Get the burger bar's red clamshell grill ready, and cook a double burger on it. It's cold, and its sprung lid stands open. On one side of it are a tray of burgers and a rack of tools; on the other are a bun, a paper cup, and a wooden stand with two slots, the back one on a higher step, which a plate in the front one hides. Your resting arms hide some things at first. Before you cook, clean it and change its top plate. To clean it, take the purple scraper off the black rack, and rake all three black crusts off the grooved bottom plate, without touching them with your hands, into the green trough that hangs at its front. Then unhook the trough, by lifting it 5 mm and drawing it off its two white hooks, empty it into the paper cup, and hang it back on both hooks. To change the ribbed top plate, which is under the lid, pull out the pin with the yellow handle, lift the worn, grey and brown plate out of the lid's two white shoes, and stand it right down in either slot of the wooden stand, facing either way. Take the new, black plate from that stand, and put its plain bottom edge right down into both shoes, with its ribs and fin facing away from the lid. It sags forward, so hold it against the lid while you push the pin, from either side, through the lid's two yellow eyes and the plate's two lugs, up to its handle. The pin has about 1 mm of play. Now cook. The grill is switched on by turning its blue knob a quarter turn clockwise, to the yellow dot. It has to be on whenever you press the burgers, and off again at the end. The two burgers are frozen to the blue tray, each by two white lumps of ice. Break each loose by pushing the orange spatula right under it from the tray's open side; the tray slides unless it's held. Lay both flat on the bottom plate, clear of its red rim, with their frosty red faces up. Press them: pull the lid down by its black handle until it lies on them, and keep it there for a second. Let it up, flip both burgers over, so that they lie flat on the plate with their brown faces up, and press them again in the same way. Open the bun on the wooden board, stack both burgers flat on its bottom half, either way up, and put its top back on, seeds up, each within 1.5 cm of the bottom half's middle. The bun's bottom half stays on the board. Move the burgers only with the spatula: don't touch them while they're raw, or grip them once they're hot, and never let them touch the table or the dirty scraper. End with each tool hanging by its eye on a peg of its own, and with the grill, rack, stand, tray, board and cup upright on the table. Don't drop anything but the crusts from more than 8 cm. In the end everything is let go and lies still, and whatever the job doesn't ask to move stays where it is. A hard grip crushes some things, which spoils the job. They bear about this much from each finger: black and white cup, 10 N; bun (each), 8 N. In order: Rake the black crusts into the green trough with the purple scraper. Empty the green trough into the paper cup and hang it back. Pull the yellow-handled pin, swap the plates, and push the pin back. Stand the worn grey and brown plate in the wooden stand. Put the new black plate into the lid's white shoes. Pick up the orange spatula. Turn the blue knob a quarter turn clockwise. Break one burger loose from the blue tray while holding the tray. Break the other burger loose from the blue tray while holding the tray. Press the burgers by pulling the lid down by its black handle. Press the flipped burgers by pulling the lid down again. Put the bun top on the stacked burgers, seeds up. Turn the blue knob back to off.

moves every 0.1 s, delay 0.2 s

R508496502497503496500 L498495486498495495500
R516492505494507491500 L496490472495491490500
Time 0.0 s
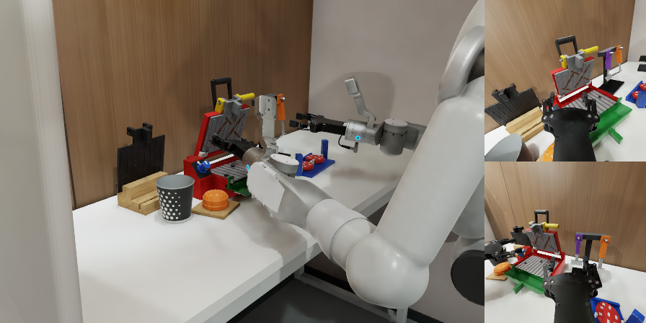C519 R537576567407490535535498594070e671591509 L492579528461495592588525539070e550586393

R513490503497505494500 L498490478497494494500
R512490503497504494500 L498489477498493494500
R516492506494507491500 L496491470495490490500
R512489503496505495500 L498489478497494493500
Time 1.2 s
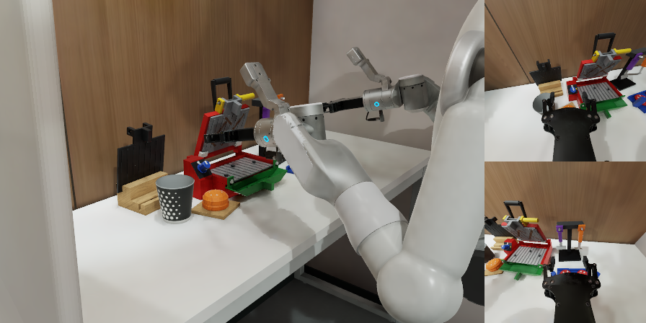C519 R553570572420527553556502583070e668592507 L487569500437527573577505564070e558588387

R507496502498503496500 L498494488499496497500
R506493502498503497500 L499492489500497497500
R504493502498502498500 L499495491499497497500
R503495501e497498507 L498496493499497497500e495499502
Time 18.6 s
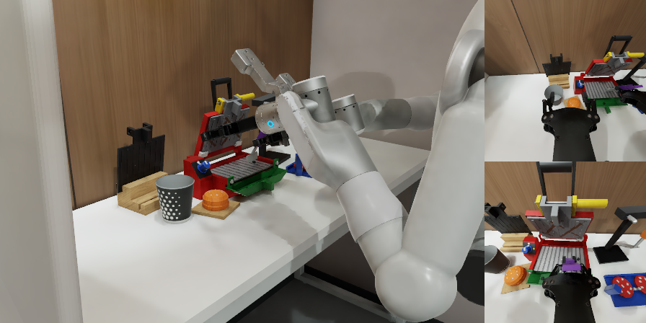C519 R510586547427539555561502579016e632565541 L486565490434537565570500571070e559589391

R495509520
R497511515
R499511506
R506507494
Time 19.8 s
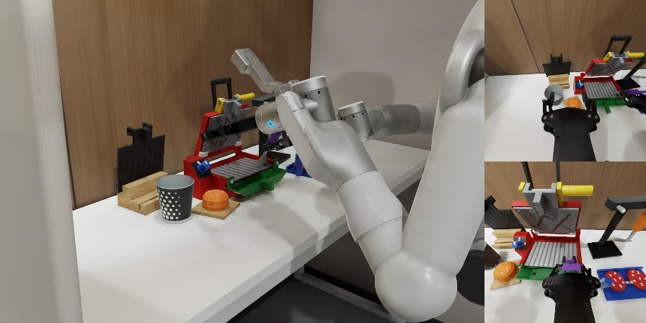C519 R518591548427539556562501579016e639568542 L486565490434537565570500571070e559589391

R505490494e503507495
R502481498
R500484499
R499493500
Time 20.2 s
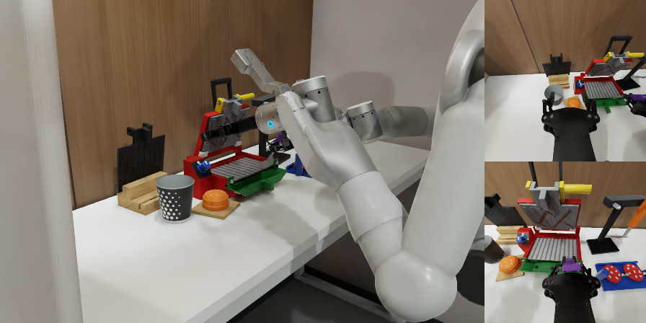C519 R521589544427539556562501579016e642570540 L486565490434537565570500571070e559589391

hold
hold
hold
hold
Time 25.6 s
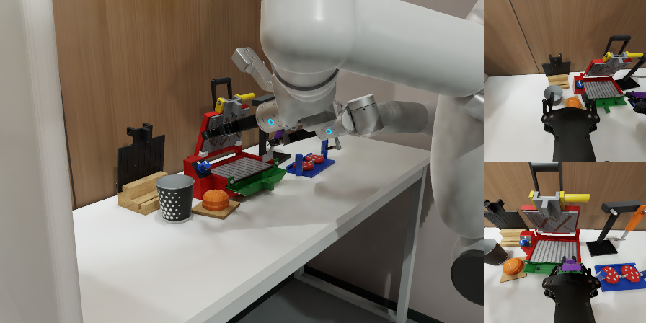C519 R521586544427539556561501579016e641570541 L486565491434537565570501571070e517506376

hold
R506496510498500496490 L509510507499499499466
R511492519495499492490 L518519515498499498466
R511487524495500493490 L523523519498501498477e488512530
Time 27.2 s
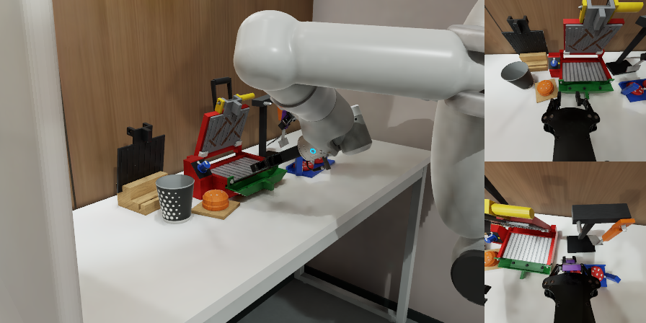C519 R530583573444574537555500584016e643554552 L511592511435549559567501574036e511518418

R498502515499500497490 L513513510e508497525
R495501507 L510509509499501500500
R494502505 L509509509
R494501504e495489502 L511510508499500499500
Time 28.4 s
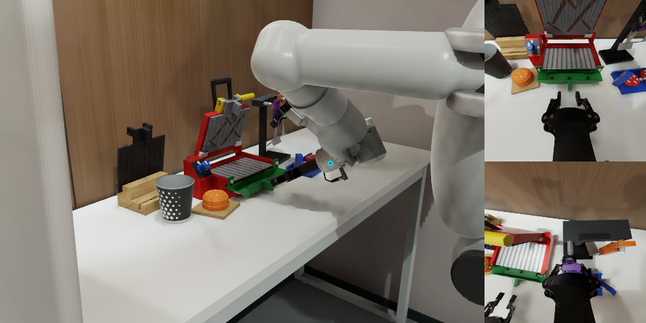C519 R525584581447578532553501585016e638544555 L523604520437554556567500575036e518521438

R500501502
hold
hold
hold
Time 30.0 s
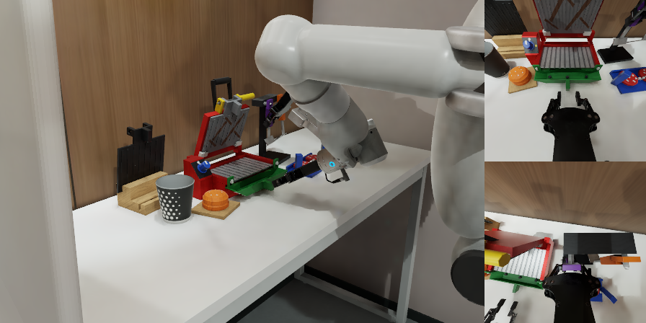C519 R520585584448579532553500585016e633538555 L524605521437554556567500574036e520520441

R500502501
R500503500
R500504500
R500504500
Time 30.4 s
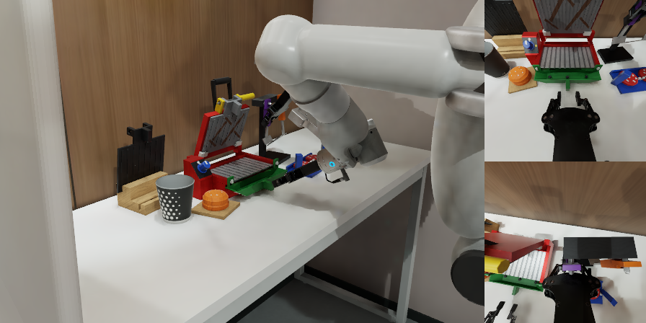C519 R519585585448579532553500585016e632537555 L524605521437554556567500574036e520520441

R501505499e501495502
R500500500
R500500500500500500490
hold
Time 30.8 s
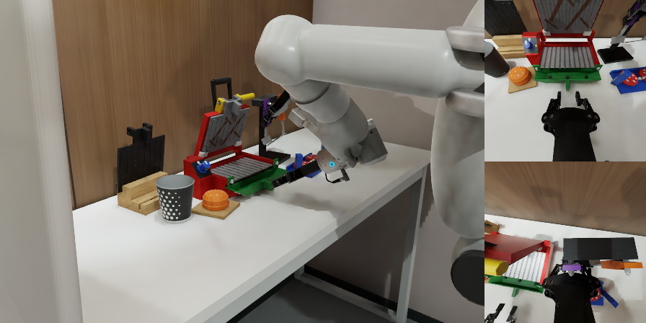C519 R518585585447579532553501585016e632537555 L524605521437554556567500574036e520520441

hold
hold
hold
R501501500500500500514 L492507507499500500500
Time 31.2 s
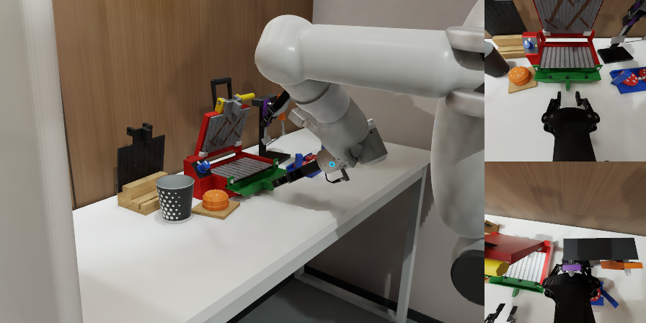C519 R518585585447578532553501585016e632536555 L524605521437554556567500574036e520520441

R500501500500500500511 L485513514
R508489495500500500509 L483515514
R516476491 L484515513
R511480494 L490510507
R509484491497502503500 L497504502
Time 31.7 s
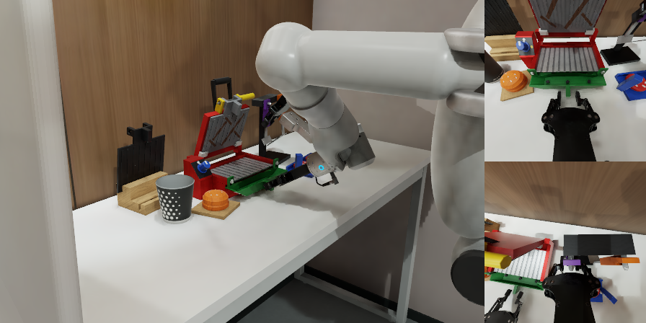C519 R521583583448579532553500585026e634536556 L518609527437554556567501574036e520523441

R513484485494505505500
R514485482491508509500
R513490479489510511500
R514493478488510511500
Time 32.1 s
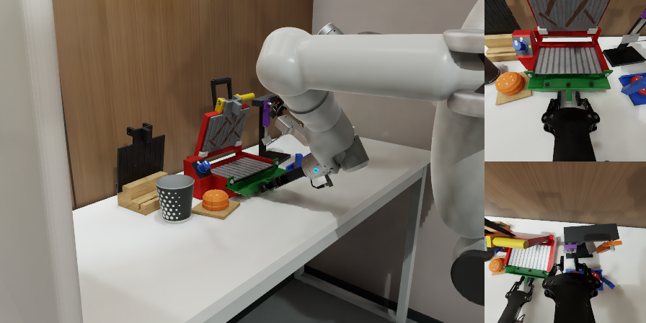C519 R525576578445577531557509581026e640536558 L516611528437554556567501574036e520524442

R514492478488510511500
R514492479488510511500
R513493478488510510500e522506501
R512493480488510510500e520506500
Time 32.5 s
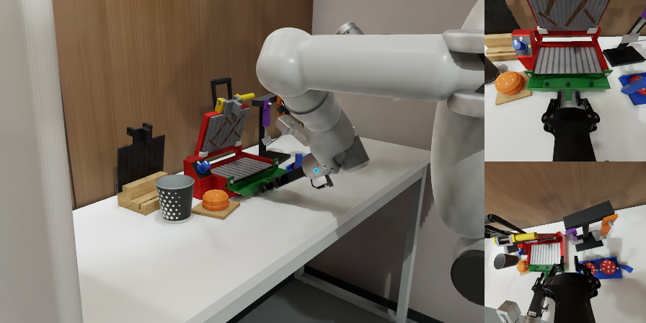C519 R531572570436572527566532568026e650541559 L516611528437554556567501574036e520525442

R510493482489510511500
R507494485488510511500
R504493486488510510500
R499492490488511510500
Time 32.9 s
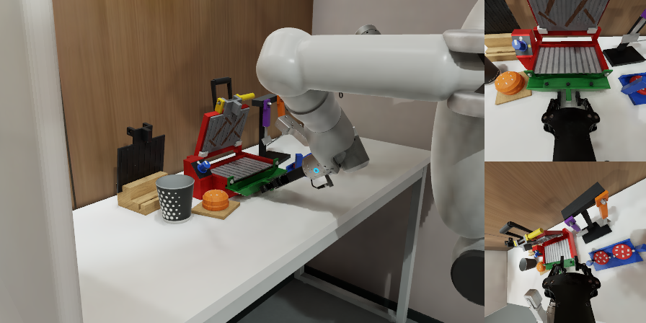C519 R535569562429566526568554550026e657544558 L516611528437554556567501574036e520525442

R495493492488510511500
R490493494488510511500
R488493497488511511500
R483492499488511511500e486521490
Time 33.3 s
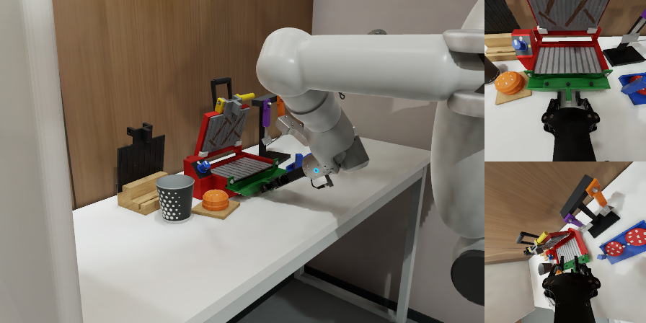C519 R534565559424559527564571528026e659549557 L516611528437554556567501574036e520525442

R481493503488510511500e483523488
R479494505488511511500
R478493507488512511500
R479493505489510510500
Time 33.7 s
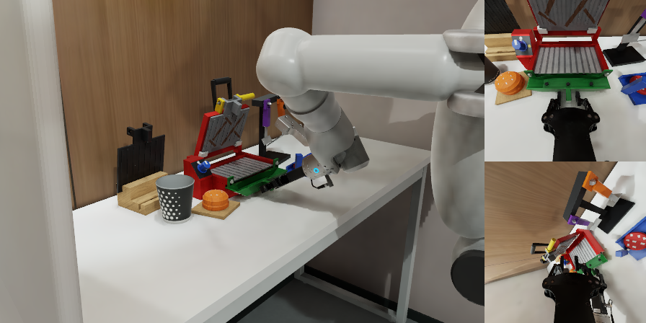C519 R527562559419550530554584505026e654556553 L516611528437554556567501574036e520525442

R483495505491508508500
R486496504493507506500e483516485
R492497503496504504500e489514487
R494499501495503503500
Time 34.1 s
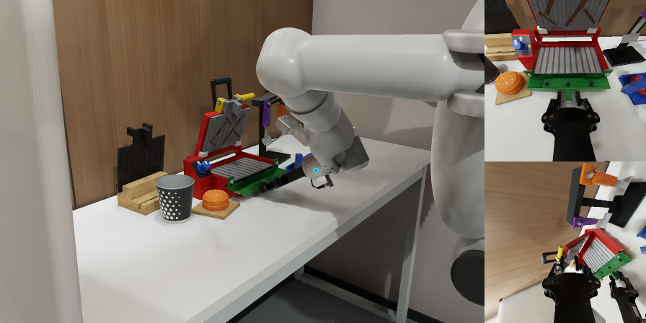C519 R519559562417544535542590486026e647561549 L516611528437554556567501574036e520525442

R493498503496504503500
R492497502496504504500
R493497503496503504500
R493498503496503503500
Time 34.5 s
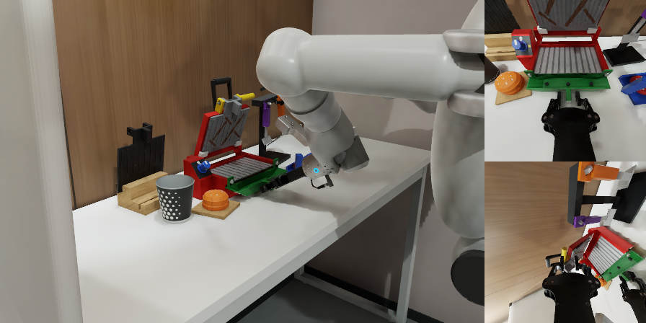C519 R516558562417542537536591479026e643564545 L516611528437554556567501574036e520525442

R493498503496504503500e490508490
R495498502497503503500e493507491
R498501500
hold
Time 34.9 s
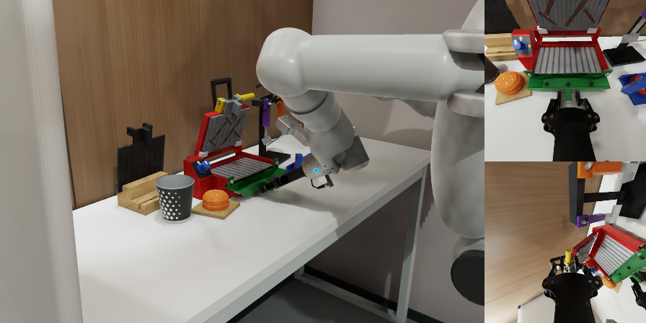C519 R513557563417539539531591473026e640566543 L516611528437554556567501574036e520525442

hold
hold
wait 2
L500500500500499499464
L500500500500499499464
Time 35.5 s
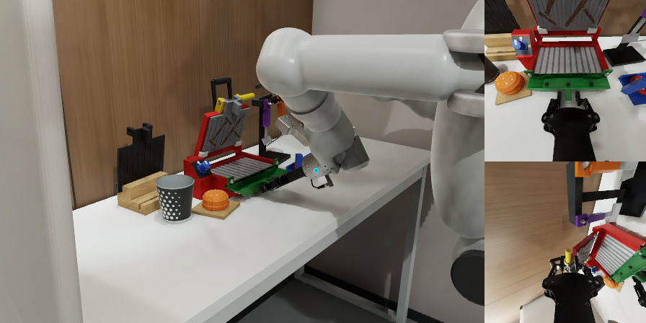C519 R513557563417539539530591472026e639567542 L516611528437554556567501574036e520525442

L500499500500500500477
L500500499500500500489
L500500499500500500489
L500500499500500500489
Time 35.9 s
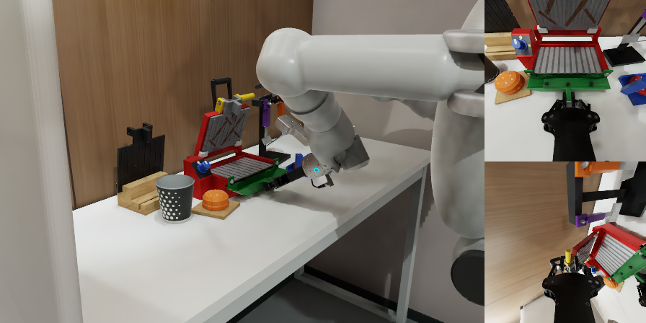C519 R513557563417539539530591472026e639567542 L517611528437555555567500575012e520525442

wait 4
L499498500
L499496500
L500495501
L501496501
L502497500
L503498499
L506498496
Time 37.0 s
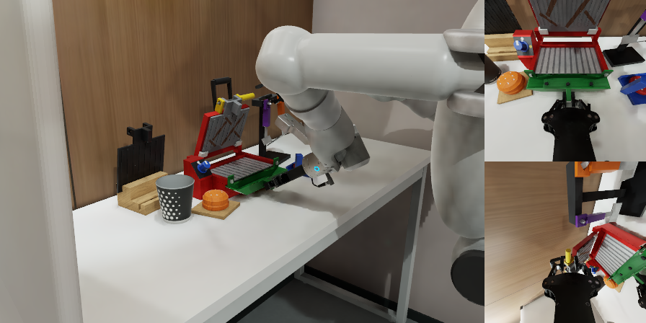C519 R513557563417539539530591472026e639567542 L517610527437555555567501575012e520524441

L509498494
L510493486
L509488479502499499490
L500479473503498498490
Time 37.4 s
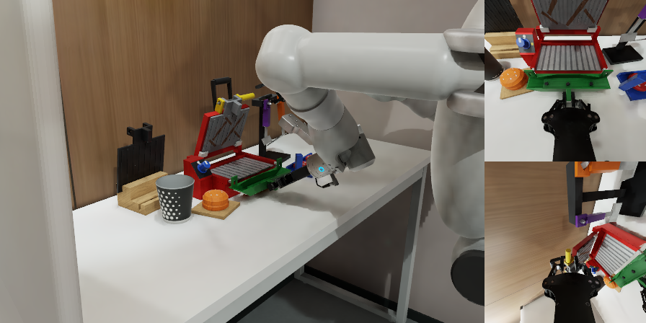C519 R513557563417539539530591472026e639567542 L519609524437555555566501575012e520523440

L494473470503498497490
L478469477504499498490
L468470485504500498490e488475458
L463475493e491481461
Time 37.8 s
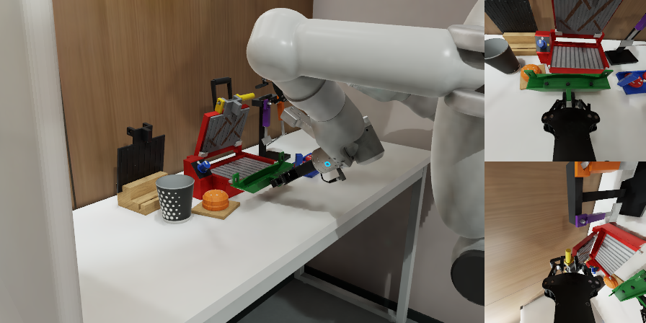C519 R513557563417539539530591472026e639567542 L519601513438555556565496576012e516516432

L465479499502501500490
L468482502
L476487501
L481489502502500500490e497504482
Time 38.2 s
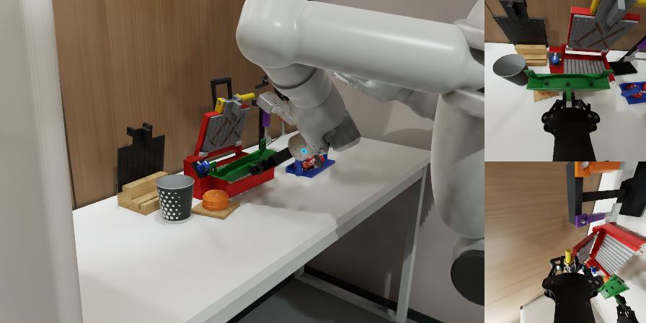C519 R513557563417539539530591472026e639567542 L505593511440555558566493575012e512510417

L483490502e497506481
L483492501
L488493502501500499490
L489493502
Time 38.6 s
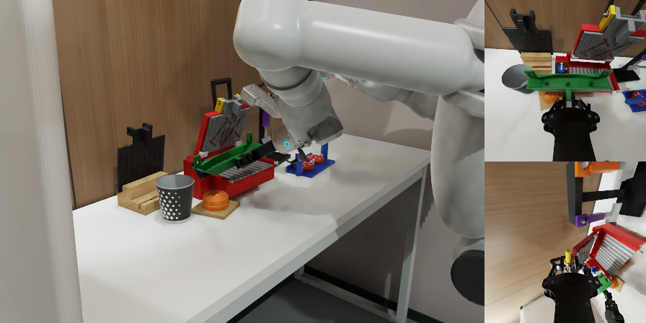C519 R513557563417539539530591472026e639567542 L498589511440555559566492575012e511510410

L490493502
L492494502e499504492
L492494502e499505491
L492496501501500499490
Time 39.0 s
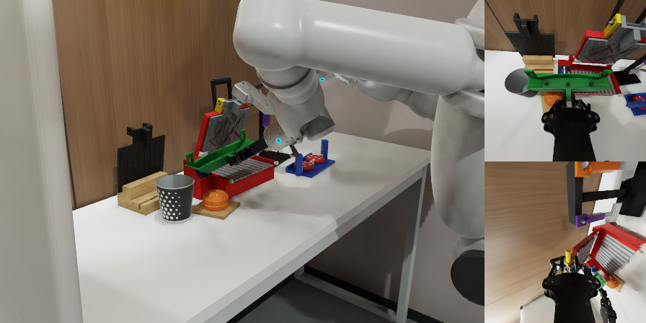C519 R513557563417539539530591472026e639567542 L494587511441555559566491575012e511510407

L493496501
L495497501
L498497502
L499497502
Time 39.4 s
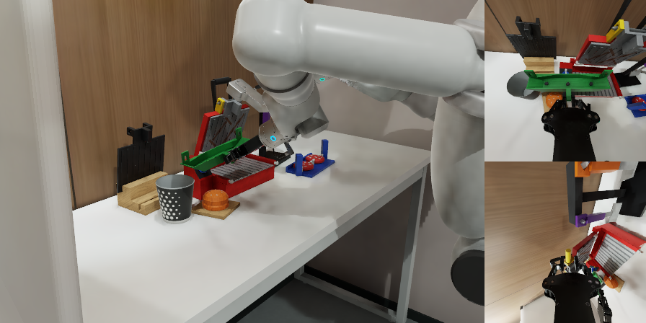C519 R513557563417539539530591472026e639567542 L492587511441555559566490575012e510511405

L499497502
L499497502
L499498502
L500498501
L500499501
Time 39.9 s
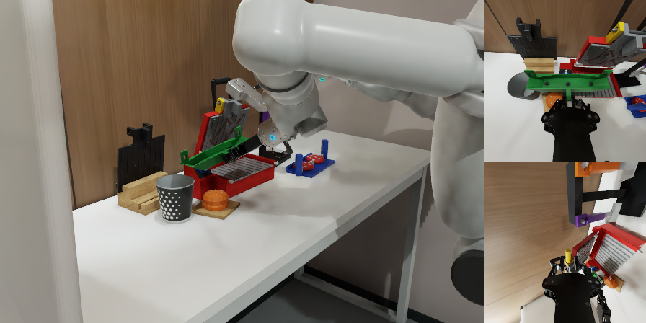C519 R513557563417539539530591472026e639567542 L491586511441555559566490575012e510511404

hold
Le498514493
Le498527486
L500503498e499534484
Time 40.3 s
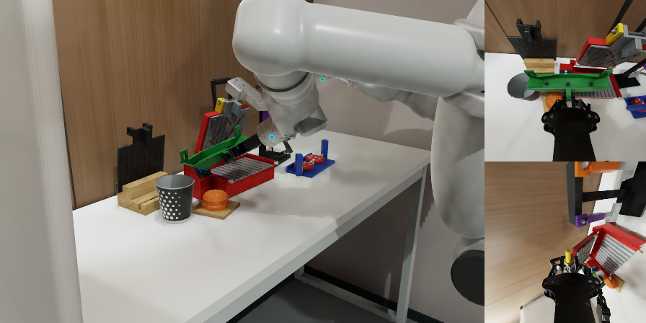C519 R513557563417539539530591472026e639567542 L491585511441555560566490574012e510512404

L500502499e500536484
L498500498e502539483
L496500496e504542482
L494500495e507545483
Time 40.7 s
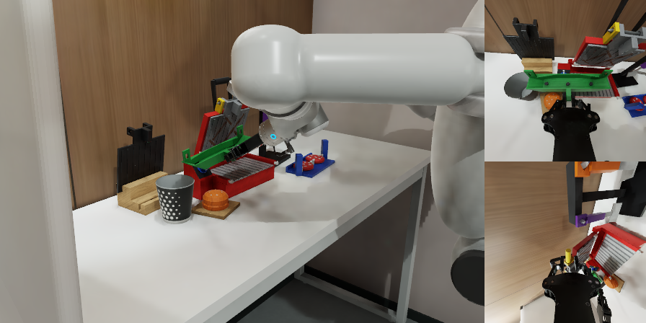C519 R513557563417539539530591472026e639567542 L493586512442555560567489574012e510522400

L493499495e509546484
L493499495e512547485
L492499494e515548486
L493500494e518550487
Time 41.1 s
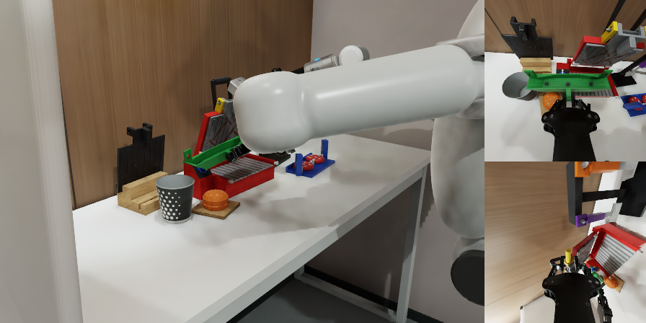C519 R513557563417539539530591472026e639567542 L493586513443555561567489573012e511535396

L493500494e521552489
L494500495e524552492
L493501494e526552494
L493502493e529551496
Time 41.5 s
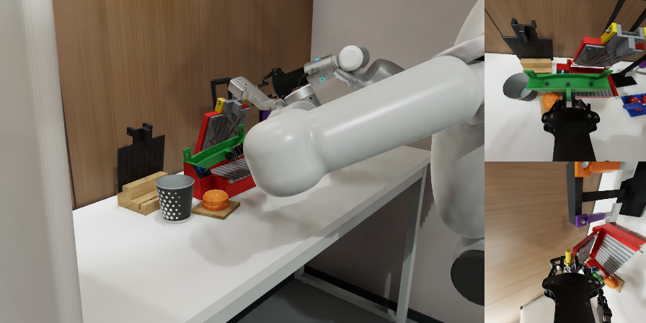C519 R513557563417539539530591472026e639567542 L493585513442555561567489573012e515548394

L493502492e530548497
L493502492
L493503492
L493501493
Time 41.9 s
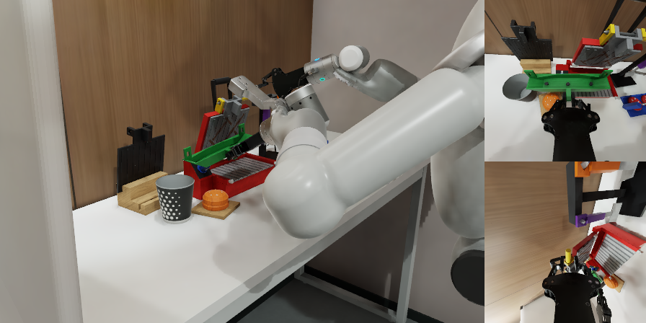C519 R513557563417539539530591472026e639567542 L493585513442555561567489573012e521560394

L495501495
L497500497
L497499499
L498499499
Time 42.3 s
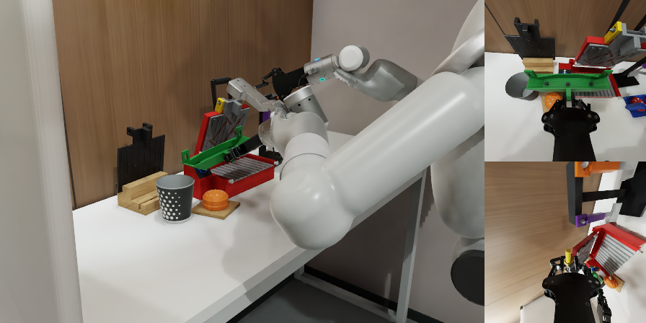C519 R513557563417539539530591472026e639567542 L492586512442555560566490574012e524563393

L499499499
hold
hold
hold
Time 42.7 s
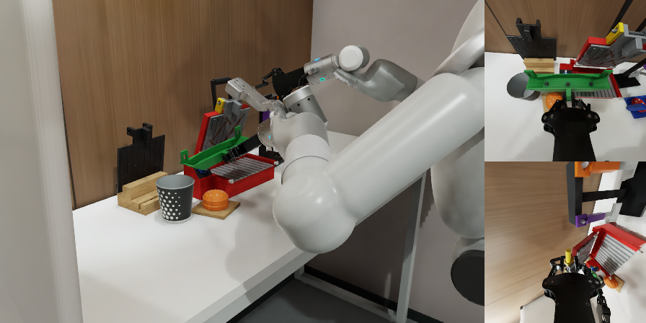C519 R513557563417539539530591472026e639567542 L491586511441555559566490575012e525564393

hold
L497496498507500495490
L494493495512500489490
L490492490513500487490
L490490491514500487490
L491490490514499488490
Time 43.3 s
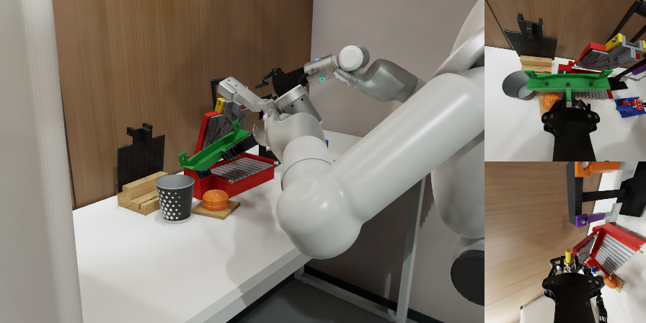C519 R513557563417539539530591472026e639567542 L491584511448554566565474572012e525564388

L492489491514499488490
L493489491514499488490
L491489491514499488490
L491490490514499487490
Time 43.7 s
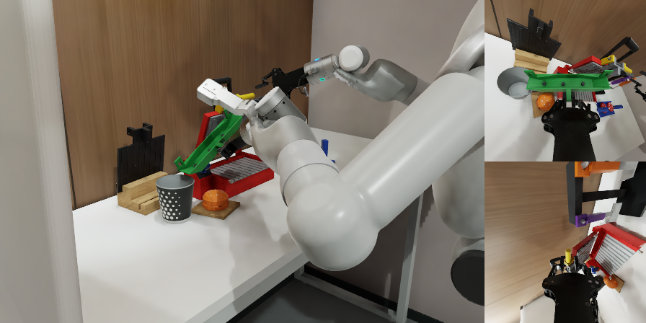C519 R513557563417539539530591472026e639567542 L488579508458547577557448563012e527562379

L489490489514499487490
L488491488514499488490
L487492487513499488490
L487493486513499487490
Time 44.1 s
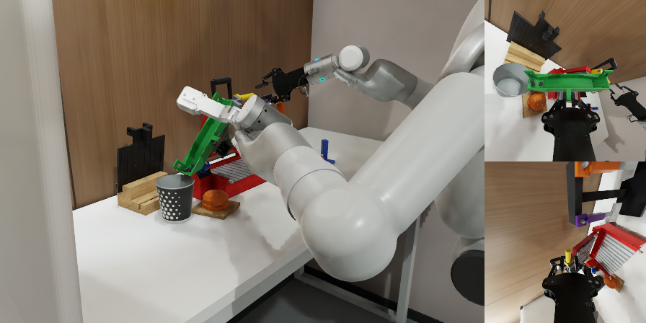C519 R513557563417539539530591472026e639567542 L486574505466537587545426549012e530561372

L487493486514499488490
L487494486514499488490
L487494486513499487490
L487493486514499487490
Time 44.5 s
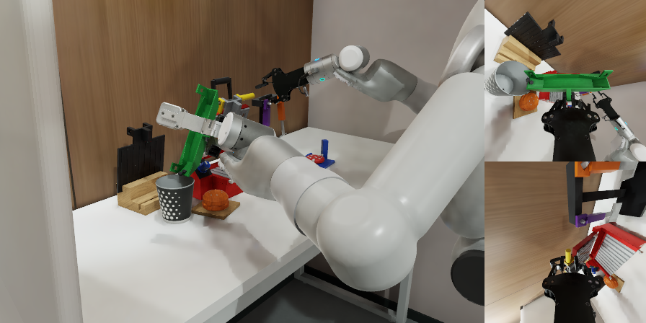C519 R513557563417539539530591472026e639567542 L482570501472524593530410532012e533561366

L487492486514499488490
L492497491508499493490e510512501
L496500497502499498490e507510503
hold
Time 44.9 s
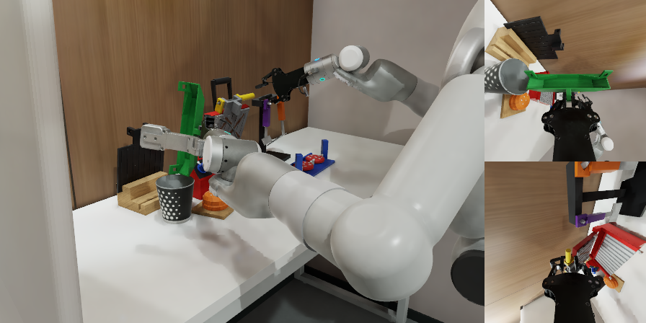C519 R513557563417539539530591472026e639567542 L477566496474511596513402514012e536562364

hold
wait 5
L506502506494500505490
L511504513488500510490
L516501517487501512490
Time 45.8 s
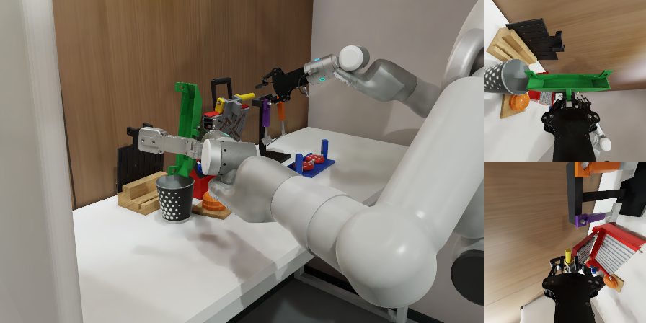C519 R513557563417539539530591472026e639567542 L477567496473511596513402515012e538564365

L516500517487501512490e492501511
L516501517486501512490e492502513
L517500519487501512490
L519501518487501513490
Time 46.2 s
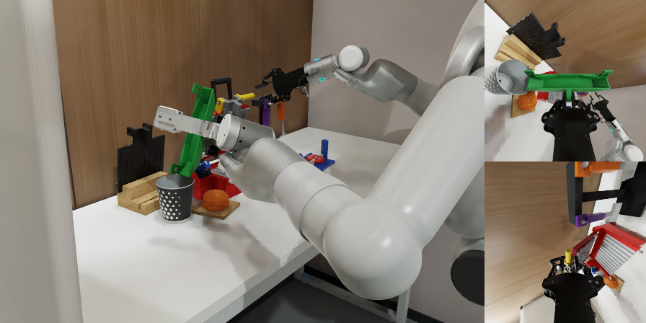C519 R513557563417539539530591472026e639567542 L482570502470526592529411535012e535564368

L522503517487501513490
L527506514487501512490
L530509511488500511490
L533511510488500511490
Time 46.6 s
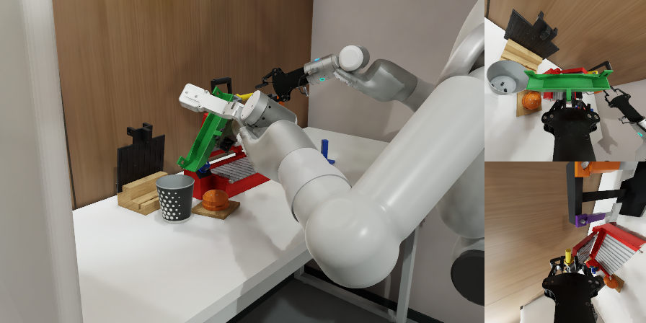C519 R513557563417539539530591472026e639567542 L489572508464538585544427552012e531565375

L535513510487500511490
L525508508492501507490
L524510509492501507490
L524517508488500510490
